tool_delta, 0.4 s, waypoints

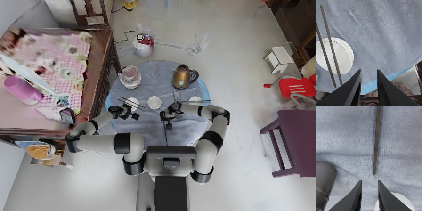R 66 1181 528, -3 99 14, -99 -1 -14, 21. L -222 1114 530, 6 98 20, -43 21 -88, 20. Camera 1279, 0 88 48, 100 0 0

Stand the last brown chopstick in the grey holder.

R519514572502517502501 L500500500
